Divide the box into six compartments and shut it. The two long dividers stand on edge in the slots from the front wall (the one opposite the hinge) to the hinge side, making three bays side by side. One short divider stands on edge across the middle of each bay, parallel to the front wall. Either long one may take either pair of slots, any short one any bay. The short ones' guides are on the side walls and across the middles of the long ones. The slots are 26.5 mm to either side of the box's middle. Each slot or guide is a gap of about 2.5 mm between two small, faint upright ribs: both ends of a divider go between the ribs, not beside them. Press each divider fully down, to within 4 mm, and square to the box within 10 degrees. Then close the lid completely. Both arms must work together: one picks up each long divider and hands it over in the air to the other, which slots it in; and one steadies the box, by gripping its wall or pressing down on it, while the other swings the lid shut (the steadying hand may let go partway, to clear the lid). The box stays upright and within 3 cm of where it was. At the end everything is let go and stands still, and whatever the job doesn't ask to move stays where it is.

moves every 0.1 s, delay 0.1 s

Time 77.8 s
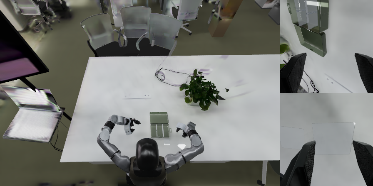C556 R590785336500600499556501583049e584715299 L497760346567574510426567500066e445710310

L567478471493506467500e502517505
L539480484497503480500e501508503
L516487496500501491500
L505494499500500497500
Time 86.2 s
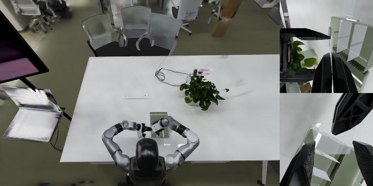C556 R525761340450586499455475586049e578711307 L522760337586551500449586499000e449717315

hold
R500500500500500500518
R500499500500500500518
R500500500500500500511
hold
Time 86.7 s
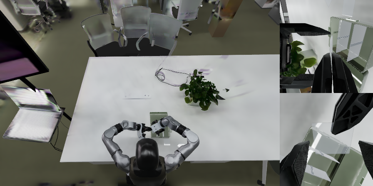C556 R525761340450586499455475586066e578711307 L522760337586551500449586499000e449717315

hold
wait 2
R505492500
R510484500
R519491501499508498500
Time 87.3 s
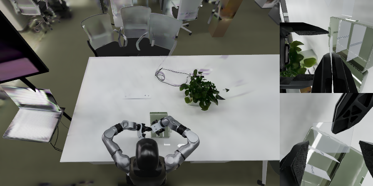C556 R526759339450586498455475586066e579710306 L522760337586551500449586499000e449717315

R527503504497515496500
R532512503495520494500
R534516501494521493500
R536517498494522493500
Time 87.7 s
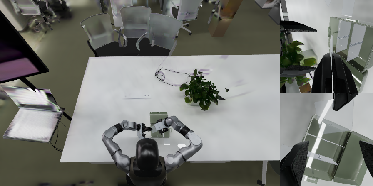C556 R536760341455589506471480594066e582709301 L522760337586551500449586499001e449717315

R536517496494521493500
R537516494493521493500
R538516492493521493500
R539516489493521492500
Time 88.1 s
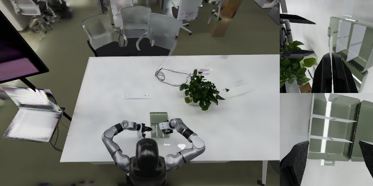C556 R548764340464593510494487599066e584708296 L522760337586551500449586499001e449717315

R539516487493521492500
R538516484493521492500
R538516482493521492500
R538515478493521492500
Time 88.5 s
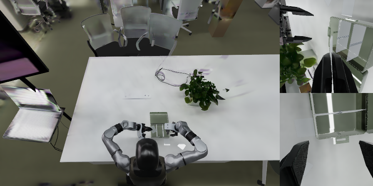C556 R561769336475596512518492598066e586707291 L522760337586551500449586499001e449717315

R538515476492521492500
R537514473492521492500
R536514471491521492500
R524510479494514494500
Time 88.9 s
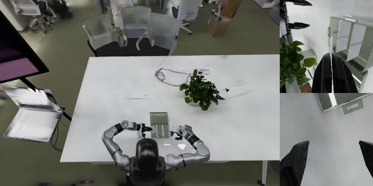C556 R573772329487599510541496591066e588706286 L522760337586551500449586499001e449717315

R521509478493512495500
R521509476493512495500
R523509475493513494500
R515507482495509496500
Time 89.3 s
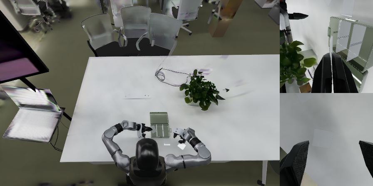C556 R579774323493600506553498585066e588706283 L522760337586551500449586499001e449717315

R512506484495507497500
R512506483495507497500
R513506482495507497500
R511506483495507497500
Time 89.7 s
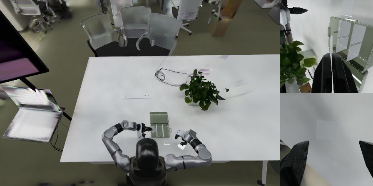C556 R582775319496600504559499581066e588706281 L522760337586551500449586499001e449717315

R509505485496506497500
R508505487496505497500
R509505487496504498500
R509505487496504498500
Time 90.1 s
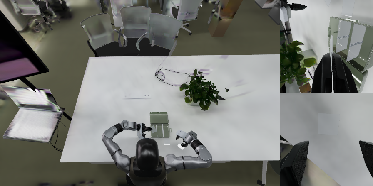C556 R584775317498600502562499578066e588705280 L522760337586551500449586499001e449717315

R509504487496504498500
R507504489497504498500
R506504490497503498500
R505504491497502499500
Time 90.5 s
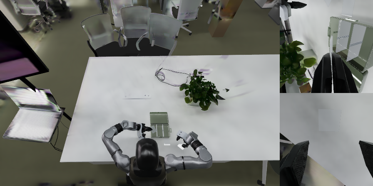C556 R585775316499600502564499577066e588705279 L522760337586551500449586499001e449717315

R505504492497502499500
R505503493497502499500
R505503493497502499500
R504502495
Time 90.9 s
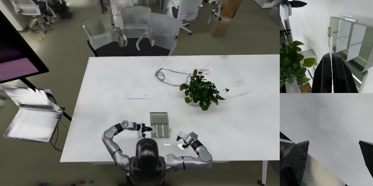C556 R586776315499600500565500576066e588705279 L522760337586551500449586499001e449717315

R503501496
R502501498
hold
hold
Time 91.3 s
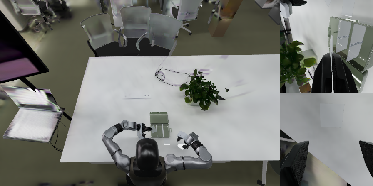C556 R586776314500600499566501576066e588705279 L522760337586551500449586499001e449718315

L502499502e501500501
L505497508500497499500e503500502
L509494516500493498500e505501503
L514490524500488497500e508501505
L517487532500484497500e510501506
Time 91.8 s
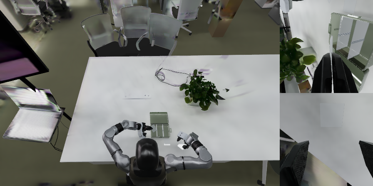C556 R586776313500600499566501576066e588705279 L524759341586551506450586495001e451718316

L519485538499481496500e514501508
L519484542497479496500e516501508
L517485545494476496500e518501509
L515487545491474497500e520501508
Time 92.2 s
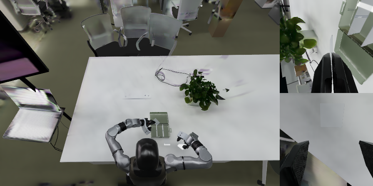C556 R586776314500600499565501576066e588705279 L531756354584549524455587480001e456718319

L513491542487472497500e521501508
L510495537483472498500e522501507
L507501529480472499500e522501506
L505506521477473500500e523501505
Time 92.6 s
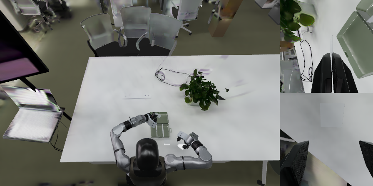C556 R586776314500600499565501576066e588705279 L535756366573555540468580450001e464719321

L505511511473475501500e523500504
L505515501471478502500e524500503
L504518491469480503500e523500502
L505519481469483504500e521500501
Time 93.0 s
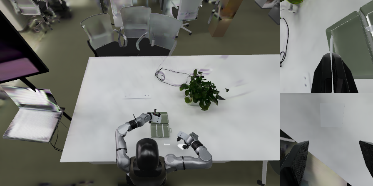C556 R586776314500600499565501576066e588705279 L537762366561571536484556419001e472720323

L506518473469485504500e520500500
L506516468470488504500e519500499
L506513467472491504500e517500499
L505509468476493504500e515499498
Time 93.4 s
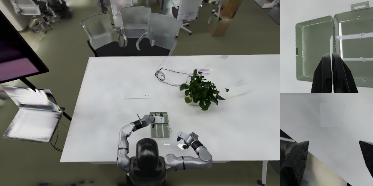C556 R586776314500600499565501576066e588705279 L539769355553584515495520402001e479720323

L505506471480495504500e512499498
L504503477485497503500e510499499
L503501486491498502500e506500499
L501499494496499501500e503499500
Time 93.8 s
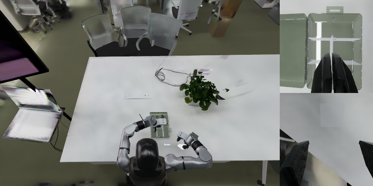C556 R586776314500600499565501576066e588705279 L541771346549587500501500400001e482720322

L501499498
hold
L501499501
hold
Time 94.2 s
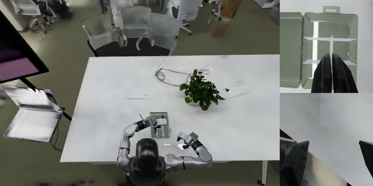C556 R586776314500600499565501576066e588705279 L541771345550587499501498400001e481721322

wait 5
L502497499502501492500
L503493498503502484500
L503494496502502480500
L504495495501502480500
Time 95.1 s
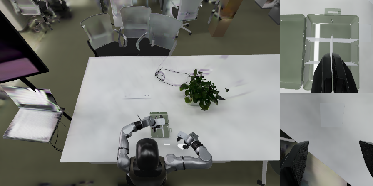C556 R586776314500600499565501576066e588705279 L540771346560580501501501400001e477723323

L504498496500502487500
L504499498501501493500
L504501499
L502502499
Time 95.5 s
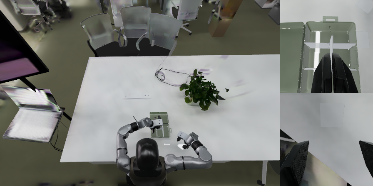C556 R586776314500600499565501576066e588705279 L541771345568574501500501400001e472727322

L502503499
L501504499
L501505499
L500505499
